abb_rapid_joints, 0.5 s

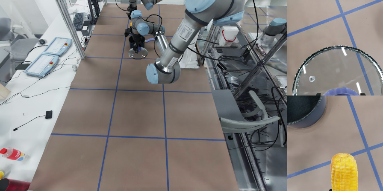R joints 55 -79 104 -86 125 -26, 502 -441 132, 0 0 -100, 94 -33 0, 34. L joints -33 -136 -99 -77 -113 -45, 432 72 166, 0 0 -100, -35 -94 0, 63. Camera 353 1142 1000, 2 -57 -82, -100 -3 0
T_ROB_R: MoveAbsJ [54.9,-78.6,104.0,-86.1,124.8,-25.9], vmax, fine, tool0;
T_ROB_R: g_MoveTo 34.2;
T_ROB_L: MoveAbsJ [-33.0,-135.9,-99.0,-76.7,-112.6,-45.2], vmax, fine, tool0;
T_ROB_L: g_MoveTo 62.8;

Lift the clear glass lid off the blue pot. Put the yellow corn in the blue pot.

T_ROB_R: g_MoveTo 0.0;
T_ROB_L: MoveAbsJ [-33.4,-134.1,-101.4,-76.0,-112.8,-44.9], vmax, fine, tool0;
T_ROB_L: g_MoveTo 22.1;
